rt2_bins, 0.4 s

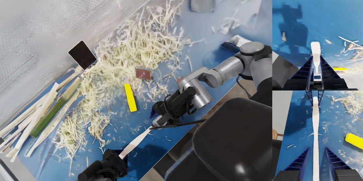R 194 20 12, 1 61 -79, 100 -1 1, 57. L 192 220 13, 0 -38 -93, 100 0 0, 26. Camera 231 95 979, 13 -11 -98, -69 -72 -1

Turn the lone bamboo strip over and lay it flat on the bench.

0 127 128 128 129 128 128 255 128 128 128 128 128 128 255
